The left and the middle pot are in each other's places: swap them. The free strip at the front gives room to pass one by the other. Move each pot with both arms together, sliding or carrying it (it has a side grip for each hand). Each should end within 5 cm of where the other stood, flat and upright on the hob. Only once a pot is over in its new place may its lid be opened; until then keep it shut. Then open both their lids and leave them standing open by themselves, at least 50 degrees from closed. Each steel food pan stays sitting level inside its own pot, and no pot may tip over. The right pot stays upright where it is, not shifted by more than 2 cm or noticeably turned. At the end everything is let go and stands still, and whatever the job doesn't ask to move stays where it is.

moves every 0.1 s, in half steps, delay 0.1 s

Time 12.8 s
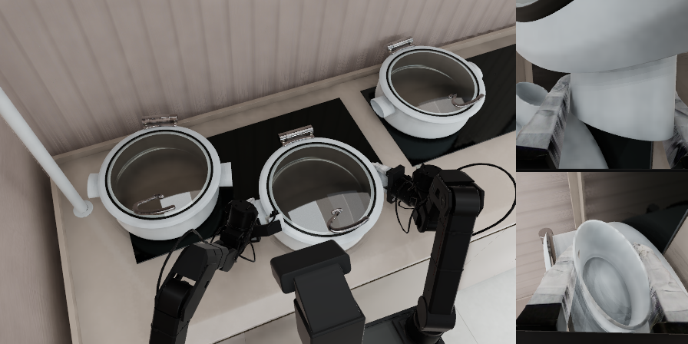C558 R583764412444535575513593466047 L498765381528558576525572435061

R504496493 L511500487495504496490
R506498496 L510500489495504496490
R504498499 L508500490495504496490
L506500494
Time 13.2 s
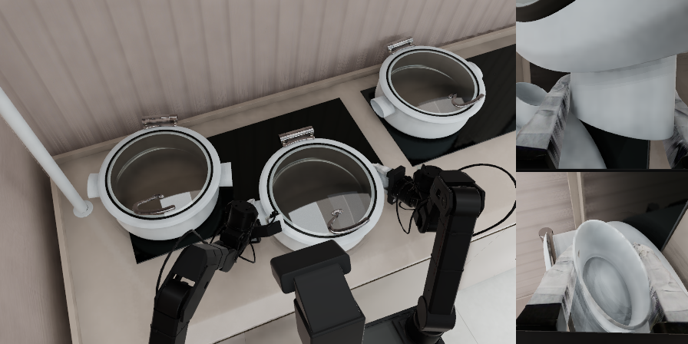C558 R583764411444535575513593466047 L498765380529559575525571435062

L506500496
L505500497
L505500497
R500498500500502500517 L503500499500502500517
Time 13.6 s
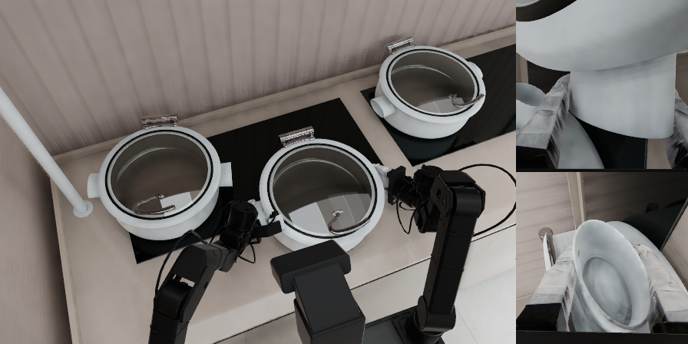C558 R584764410444536575513593466047 L498765379530560575525570434062

R500498500500502500517 L503502499500502500517
R499498502502500501514 L499500502501500503514
R496508499 L485502512504494506500
R498510499 L485502512505494504500
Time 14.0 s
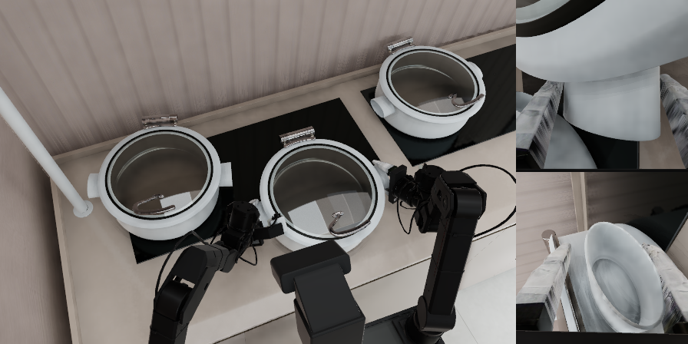C558 R584762411445534576514594468063 L501765377533561572524568431078

R499508497 L491502510
R499508497 L494502504
R496510501477500494509 L492508504486498498507
R492516504454498485509 L492512506472498491507
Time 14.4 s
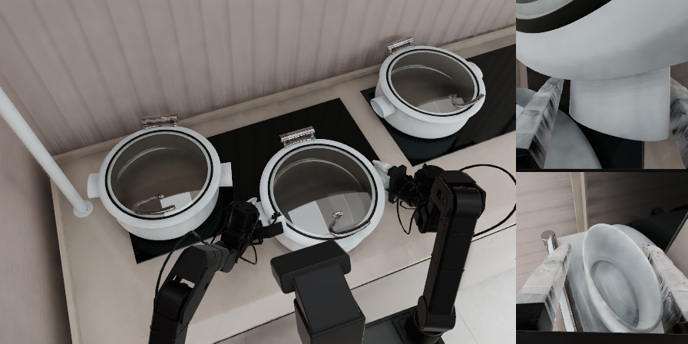C558 R584762411445534576513594468063 L500764378532560574525570433078

R492502506442494479516 L497508509463498486509
R492498504432494477512 L499504508457498484506
R496506494418494473515 L503508503453498482507
R498508487406494471509 L503510505455496483500
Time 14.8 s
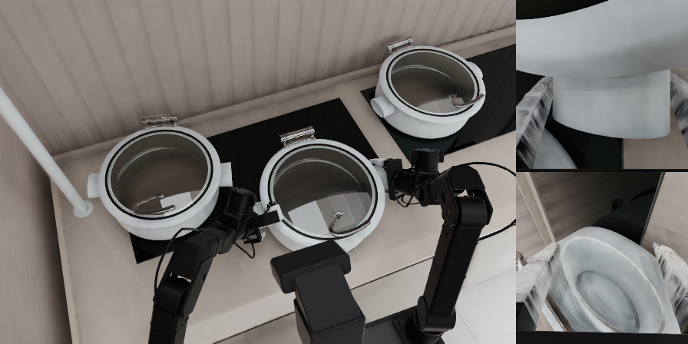C558 R584768411450565557522573436084 L500767377538576553530544415090

R499506479399494469509 L503514503454498485500
R499506472391494466506 L504518499453498484500
R499502470401492469500 L502520501460498487500
R499498470410492472500 L501520503469498492500
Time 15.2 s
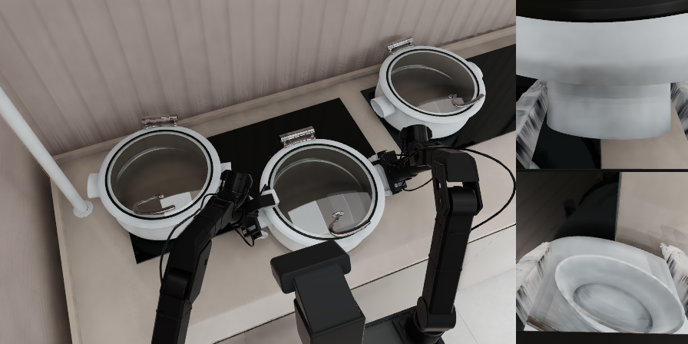C558 R585770409460589523530536412095 L501768375548584527533512406093

R499494477435494481500 L501518503482498496500
R497494482458494488500 L503514505492498497500
R496496492481496494460 L501510503496500499460
R497498501496498499460 L499502502498500499460
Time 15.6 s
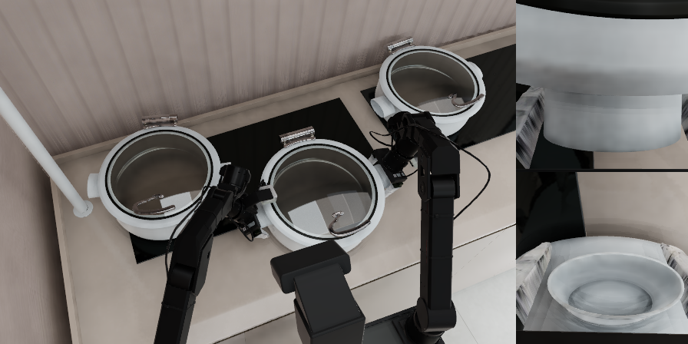C558 R585771405469594489533500406089 L501770375550585518534500406086

R496496505502498501460 L499500502501500498460
R497496509504498501460 L499500502501500498460
R497496508506498502460 L501498503501500498460
R497496508506498502460 L501498503502500501460
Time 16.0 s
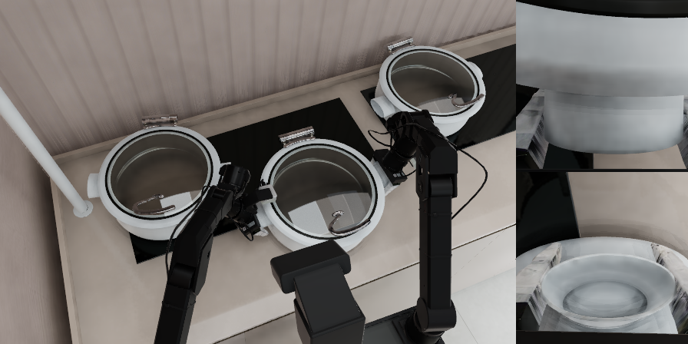C558 R585771405470594487534497406078 L501770375550585518534500406079

R493484508508498503490 L507476511508500496490
R490470511509498505490 L513454517513502492490
R485454512513498506490 L519432525518502489490
R482438511516498509490 L524406531525502487490
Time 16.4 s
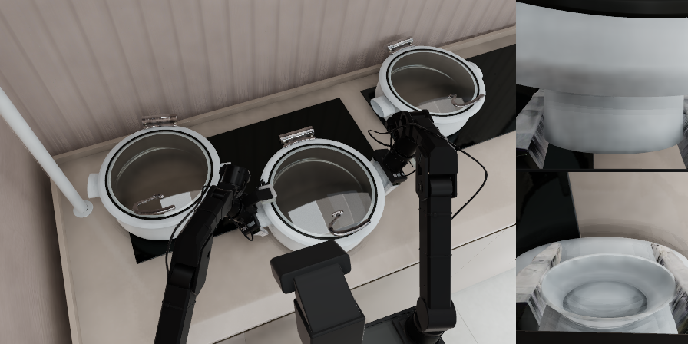C558 R585771405470594486534497406078 L501770376550585518534499406079

R479432506516498509490 L525398527528502484490
R477428499518498510490 L524388523531504483490
R473432480516498509490 L520390504529504482490
R469436467516498509490 L516394489528504484490
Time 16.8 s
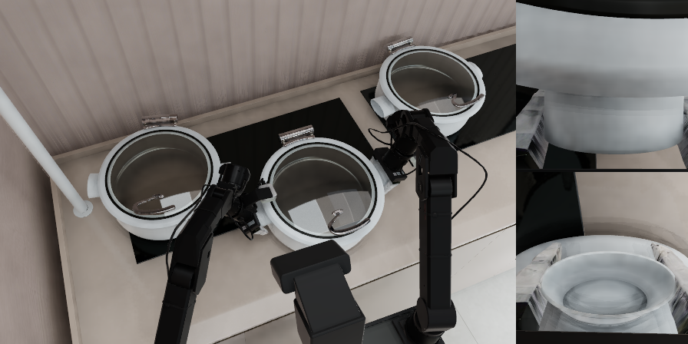C558 R585770405469594488534499406078 L501770376550585519534500406079

R460442443511498510490 L507396465527502483490
R452448427510496509490 L500400448527502483490
R446450415510496509490 L495400433526502485490
R441450411511494510490 L490400427528500484490
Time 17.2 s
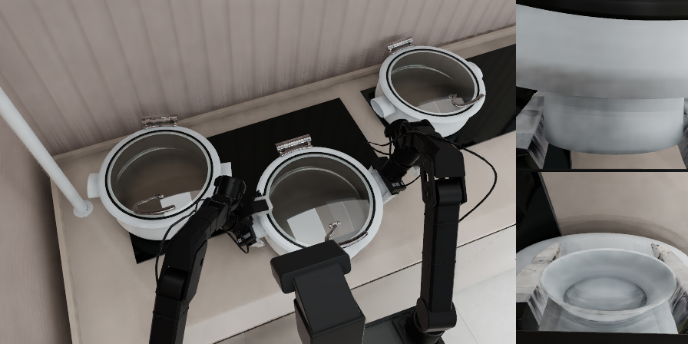C558 R582769395469595489534500406078 L498771366550585518534499406079

R433454409511494512490 L484402421528500484490
R428458405508494513490 L477406417529500482490
R421462402504492512490 L469412414528500484490
R416464403506492515490 L466416413531500483490
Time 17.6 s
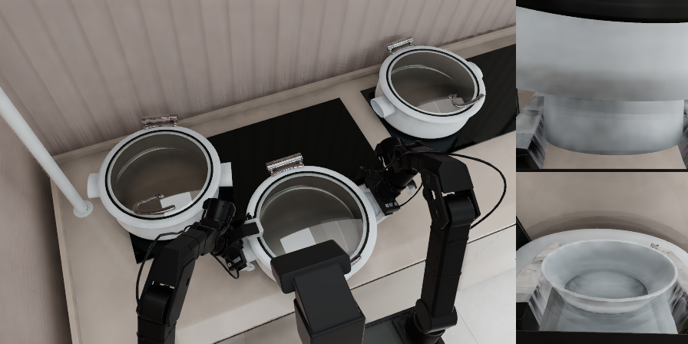C558 R575768381470595492534502406078 L492770351549586517535498407079

R409464407505492516490 L458418417533500483490
R404464409505492516490 L455422420533500483490
R397462416507492517490 L449426426530500485490
R393462421506490519490 L442430433532500485490
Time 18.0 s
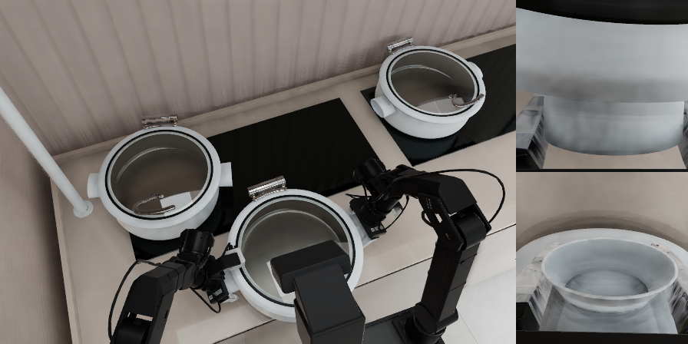C558 R561767361471595490537501407078 L480770328548586517539497408079

R388460431506490521490 L437436441532500487490
R383460438508490520490 L432444450528500490490
R393460454508492520490 L438452465526498492490
R403460468508492521490 L449458477523498493490
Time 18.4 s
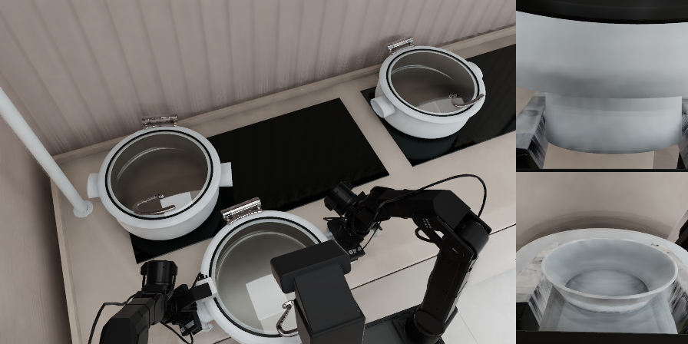C558 R545766347470595488540500408078 L465767311549585520540498409079

R427470484506494519490 L464472494521498494490
R446476493506496515490 L472484501516498497490
R472490497503498509490 L486498504511498499490
R492502497501498504490 L492510504504500499490
